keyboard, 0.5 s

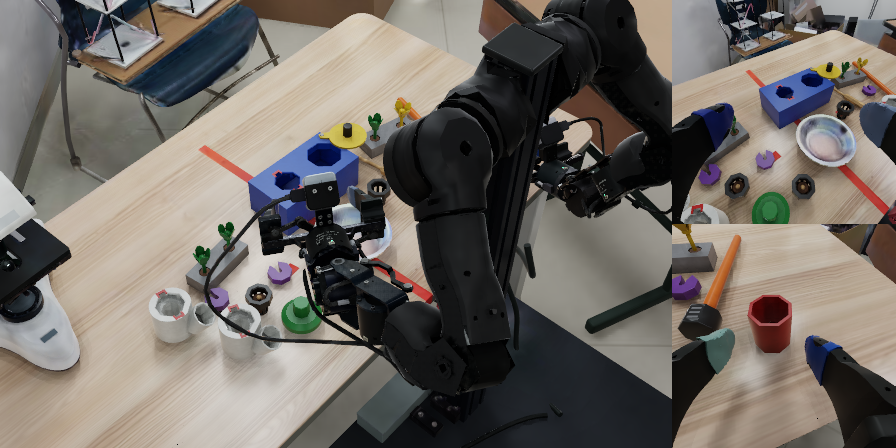R 321 1079 1134, -43 34 83, 89 1 46, 57. L -31 887 844, -19 20 96, 98 -2 20, 100. Camera 1126, 0 74 67, 100 0 0

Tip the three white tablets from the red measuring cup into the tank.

R> a10 f15 w20
